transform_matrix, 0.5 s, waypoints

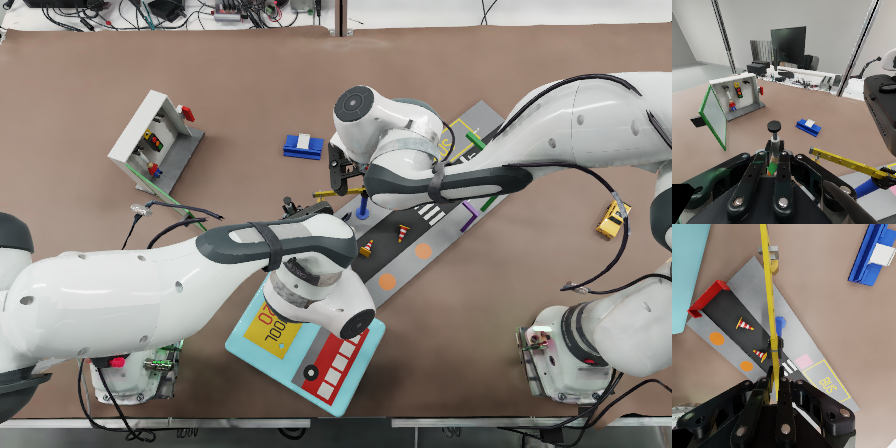R 328 -92 172, 2 -26 -97, 100 8 0, 9. L 254 128 215, 77 41 -48, 47 -88 0, 11. Camera -80 21 1045, 34 1 -94, 0 -100 -1
right matrix: -0.077 0.997 0.021 0.328 0.964 0.079 -0.255 -0.092 -0.256 0.000 -0.967 0.172; gripper: 0.009
left matrix: 0.428 0.468 0.773 0.254 0.227 -0.884 0.409 0.128 0.875 0.000 -0.485 0.215; gripper: 0.011

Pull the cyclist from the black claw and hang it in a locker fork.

right matrix: -0.077 0.997 0.020 0.327 0.963 0.080 -0.256 -0.092 -0.256 0.000 -0.967 0.172; gripper: 0.000
left matrix: 0.440 0.481 0.758 0.291 0.241 -0.877 0.416 0.190 0.865 0.000 -0.502 0.218; gripper: 0.000
